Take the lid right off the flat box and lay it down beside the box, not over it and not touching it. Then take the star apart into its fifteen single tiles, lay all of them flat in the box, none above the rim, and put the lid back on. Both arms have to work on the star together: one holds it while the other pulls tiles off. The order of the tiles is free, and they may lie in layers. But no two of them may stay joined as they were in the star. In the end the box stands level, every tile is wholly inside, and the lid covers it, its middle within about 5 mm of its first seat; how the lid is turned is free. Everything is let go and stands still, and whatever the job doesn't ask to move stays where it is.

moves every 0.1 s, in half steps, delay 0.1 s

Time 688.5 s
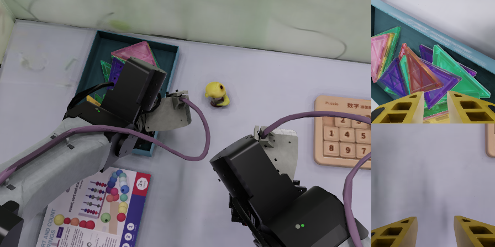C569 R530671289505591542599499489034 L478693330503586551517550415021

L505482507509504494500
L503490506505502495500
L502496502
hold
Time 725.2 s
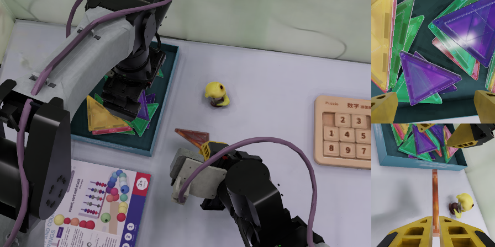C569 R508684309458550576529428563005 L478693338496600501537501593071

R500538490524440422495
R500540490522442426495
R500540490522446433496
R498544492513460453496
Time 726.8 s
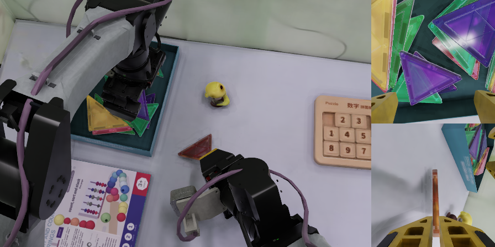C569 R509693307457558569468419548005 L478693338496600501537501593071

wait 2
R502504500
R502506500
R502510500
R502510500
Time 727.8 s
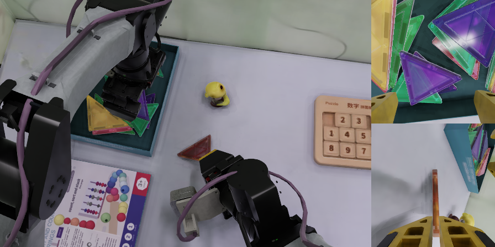C569 R509695307457558569469418548005 L478693338496600501537501593071

R502502500500502498514
R502502500500502498510
R502502500500502498508
hold
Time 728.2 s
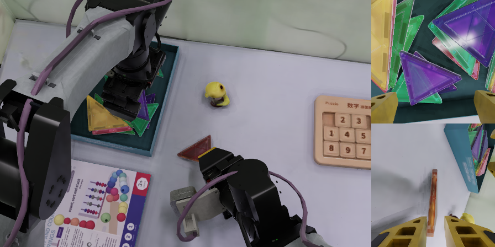C569 R509695307457558569469418549015 L478693338496600501537501593071

hold
hold
R505504495
R508506488
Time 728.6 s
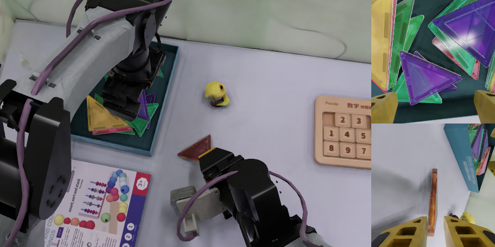C569 R509695308457558570469418549015 L478693338496600501537501593071

R509506482
R508500480
R507488482
R503480483505498505500
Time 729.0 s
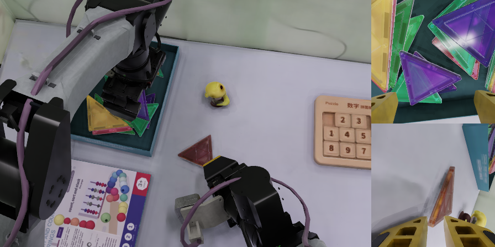C569 R511698304459561568468421552015 L478693338496600501537501593071

R500480488505498505500
R503478483
R506476478
R504478481
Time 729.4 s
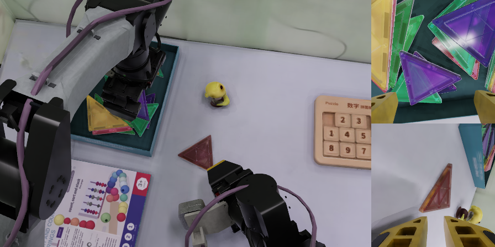C569 R513695302458558570469419550015 L478693338496600501537501593071

R500488488
R498504490
R498506490
R497502493
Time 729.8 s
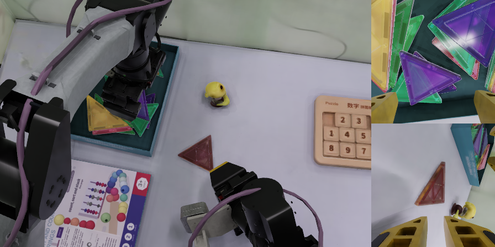C569 R513693301458558570470418549015 L478693338496600501537501593071

R497502493
R497500494
hold
R498496500
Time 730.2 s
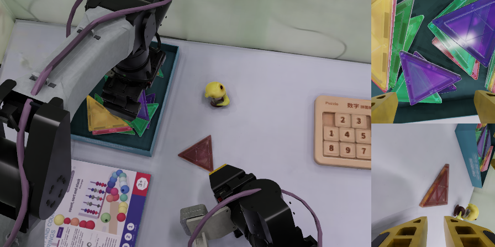C569 R513694300458559569469419550015 L478693338496600501537501593071

R498496502
hold
hold
R504490497 L500504500
R507482493 L500506500
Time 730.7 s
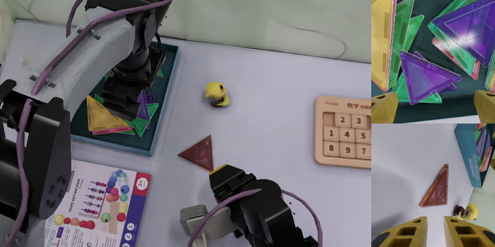C569 R513694300458559569469419550015 L478693338496600501537501593071

R513472485491512508515 L500508500
R520474480478522512515 L500510500
R528480474463536521508 L500514500
R532484475454548525500 L498516498500500498500
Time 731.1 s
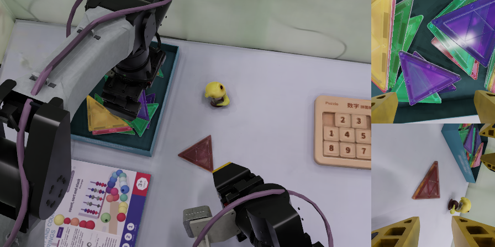C569 R514688298458558570476419553029 L478693338496600501537500593071

R536488475451556530500 L498518498
R541492472447560531500 L497520494
R543496469447564531500 L499520494498500498500
R545492469449566530500 L498522492
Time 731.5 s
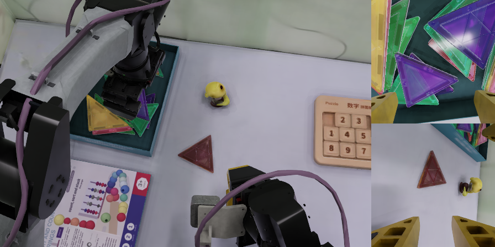C569 R519684295465566566504430571030 L478693339497600502537499593071

R545490469453568532500 L498522492496500499500
R549488470455572531500 L498522492
R549488470457574529500 L498522492
R550486472459574528500 L498524492496500499500
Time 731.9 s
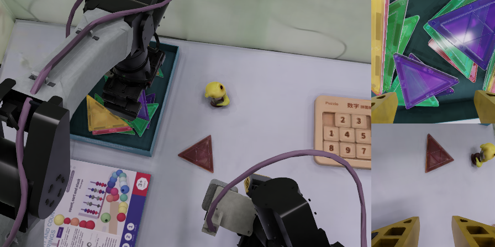C569 R525681290475576559542453578030 L479694339498600502536499593071

R548484472461576528500 L496526491
R549484470462576526500 L496528491
R547482470466578525500 L496526491
R547480470468578523500 L498522492
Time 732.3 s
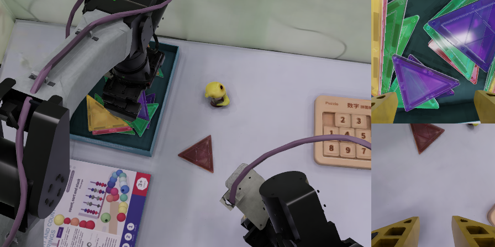C569 R531680287483583553569472567030 L478695339499600502536499593071

R547478470470580522500 L498520492
R547478470471580520500 L498520492
R545478471473580518500 L498520492
R545480469472580516500 L498516492
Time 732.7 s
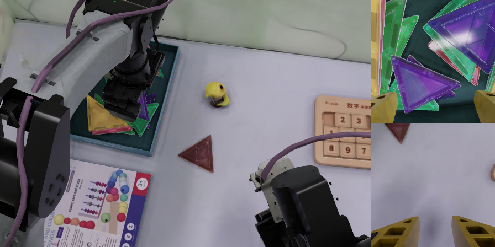C569 R538677283492589545592489538030 L478696339499600502536499593071

R541482472476572513500 L499510494
R538484474480564510500
R527490482487544505500
R517492491490526502500
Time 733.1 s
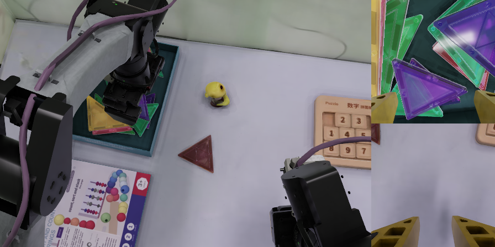C569 R543674279498593537600499507030 L478698338499600500536500593071

R512494498496514499500
R509492502498508498500
R507490505
R507490505
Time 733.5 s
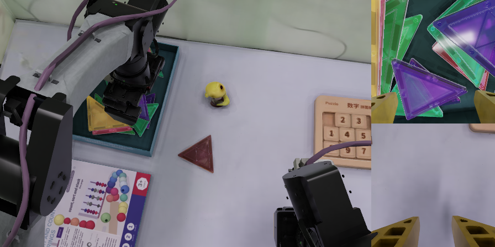C569 R544675278500594534600501499030 L478698338499600500536500593071

R505492505
R505496503
hold
hold
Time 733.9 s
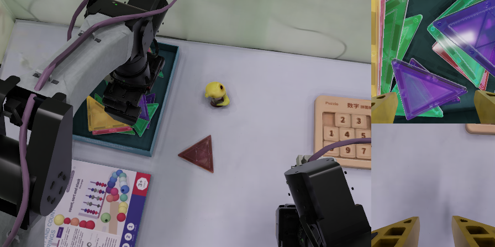C569 R544674278501594534600500498030 L478698338499600500536500593071

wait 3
L500502500
L498502500
L498504500
L498506502
L496506503
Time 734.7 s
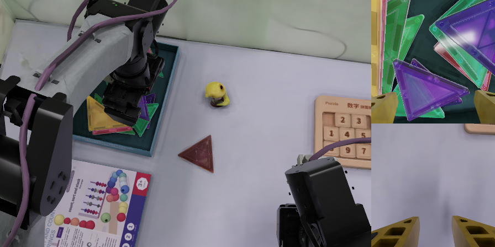C569 R545674279501594534600500497030 L478698337498600500536501593071

L497506505
L497506505
L497504505
L499504504
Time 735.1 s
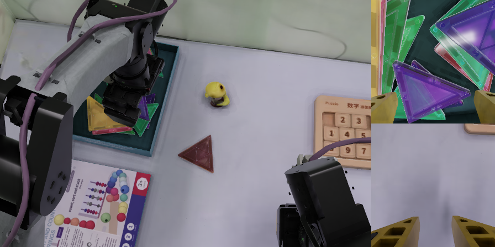C569 R545674279501594534600500497030 L478699337498600500537501593071

L499504504
L499502504
L498502502
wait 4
L500502500
L500504500
L500502500500498498483
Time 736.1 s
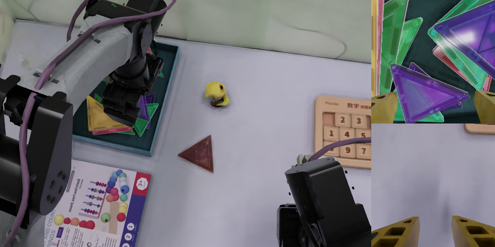C569 R545674279501594534600500498030 L478699338499600500536500593071

L500502500500498498483
L500500500500500498491
L500500500500500500494
L500500500500500500494
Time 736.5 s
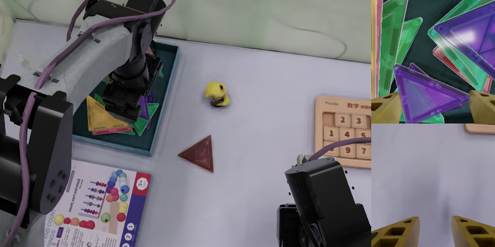C569 R545674279501594534600500498030 L478700338499600500536500593061

L500500500500500500494
L500500500500500500504
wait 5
L500496500
L500492500
L500482500
L500472500
L500456500
L500442502
L501446504
L500458502
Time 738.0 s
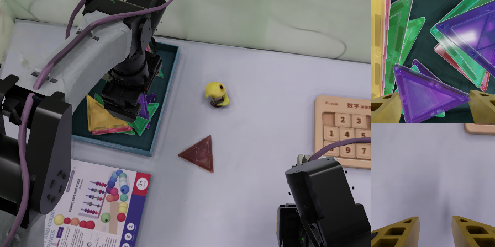C569 R545674279501594534600500498030 L478696338499600499536502593061

L500466500
L500468502
L503468504
L503468506506500499500
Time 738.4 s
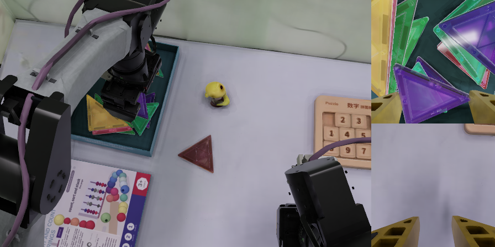C569 R545674279501594534600500498030 L477696337498600497536503593061

L503470506506500499500
L503474506506500497500
L501480504
L500490502
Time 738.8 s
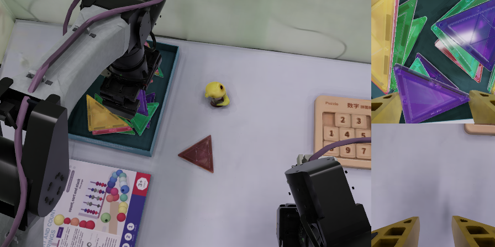C569 R545674279501594534600500498030 L478693338499600499536501593061

hold
hold
L500504500
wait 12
L506498489500504502500
L512492477500510502500
L525490450500520502500
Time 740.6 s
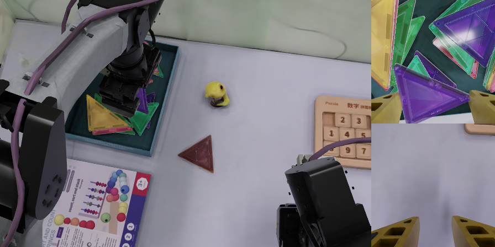C569 R545674279501594534600500498030 L477692337499600499536501593061

L538482432500528500500
L536480446502524500500
L539484448504526499500
L538492442504528499500
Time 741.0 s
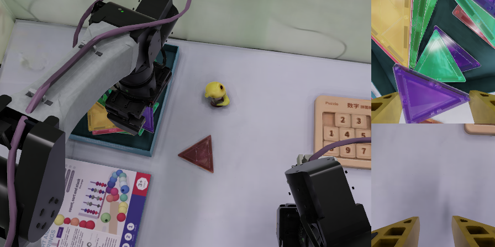C569 R545674279501594534600500498030 L482691329499600499547502588061

L538498425502532500500
L548498421502534500500
L551500425504536499500
L549504427504534499500
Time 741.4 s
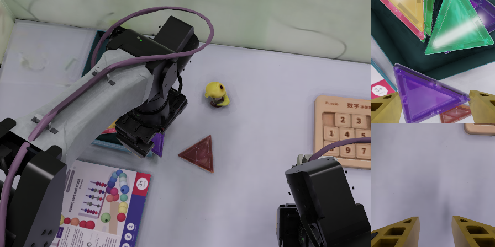C569 R545674279501594534600500498030 L489691316499600499562502579061

L545512426504534499500
L542516433504532499500
L537516440504528497500
L528510464504520497500
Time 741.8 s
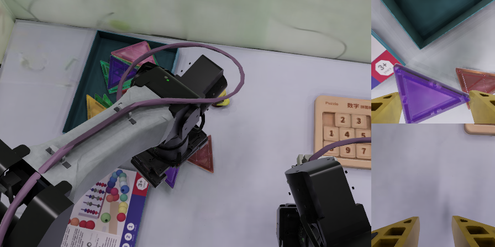C569 R545674279501594534600500498030 L494694305498600498573503568061

L521512473504516497500
L520514478504514497500
L519518474504516497500
L519514472504516499500
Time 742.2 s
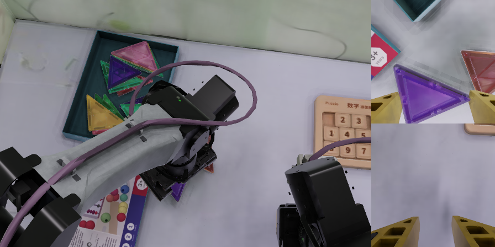C569 R545674279501594534600500498030 L497697300498600499579502562061

L517510480504512497500
L512508488504508497500
L508510490504506499500
L508514490
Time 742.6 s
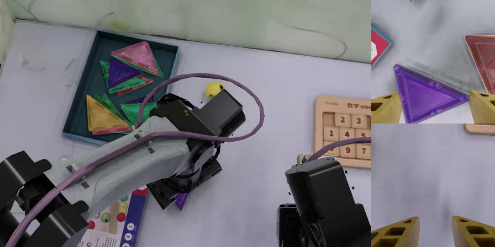C569 R545674279501594534600500498030 L499699298499600499582501558061

L508516490
L506514491
L503512493
L501510494
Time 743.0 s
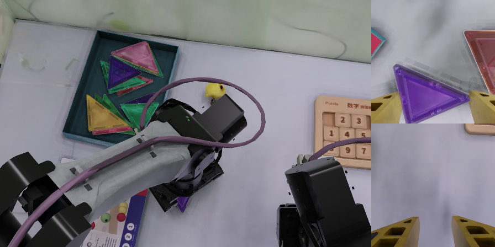C569 R545674279501594534600500498030 L500700297500600500582500557061

L501508494
L500508492
L498508492
L498506492
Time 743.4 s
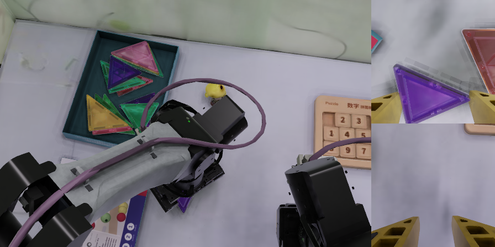C569 R545674279501594534600500498030 L500701297500600501583499556061

L497506496
L498504500
L496504501
L496502501
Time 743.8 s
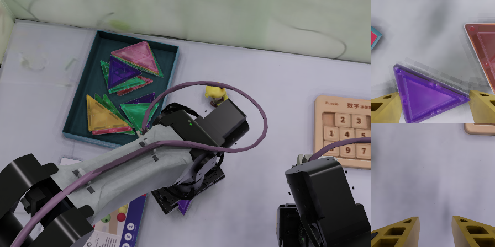C569 R545674279501594534600500498030 L500701296500600501583500555061

hold
hold
L500506500
L500508500
L500510500
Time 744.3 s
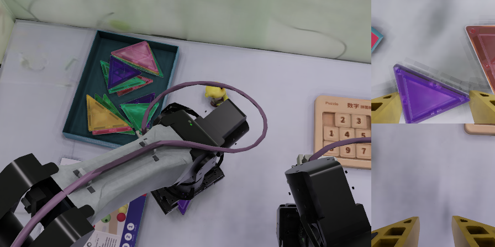C569 R545674279501594534600500498030 L500702296499600501583500556061

L500510500
L500506500
L500504500
hold
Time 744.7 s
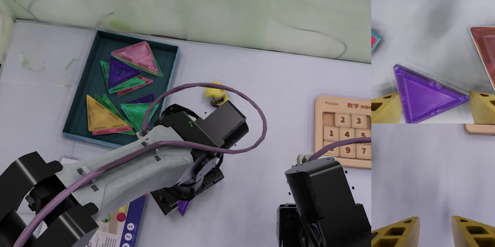C569 R545674279501594534600500498030 L500702296499600501583501556061

hold
L500502500500502498514
L500502500500502498510
L500502500500502498506
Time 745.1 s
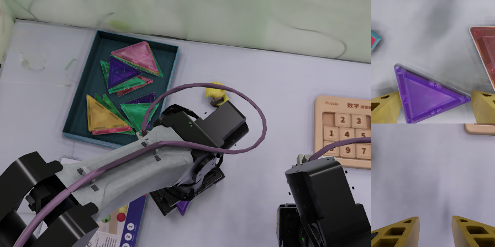C569 R545674279501594534600500498030 L500703296499600501583501556068

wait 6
L500490498
L498478498
L495460507498514500500
L493442516500526500500
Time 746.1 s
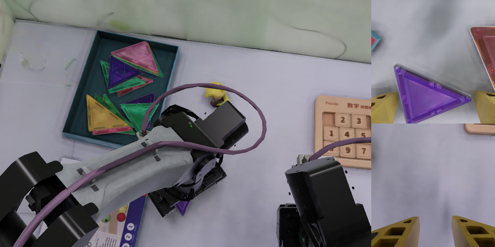C569 R545674279501594534600500498030 L500703296498600500584501554071

L484430534500540498500
L479426549501548496500
L470432557501554496500
L468438557502560498500
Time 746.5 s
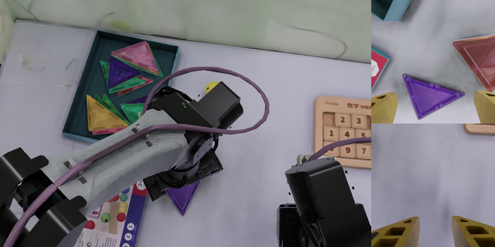C569 R545674279501594534600500498030 L497696302498600500592502538071

L467448559500562498500
L465456562500564498500
L464468564500564498500
L463480560498566500500
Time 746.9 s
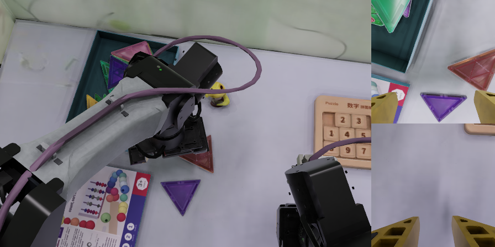C569 R545674279501594534600500498030 L492690311500600502599500515071

L465486560498566500500
L466486564498566500500
L466486568500566500500
L466486568500566498500
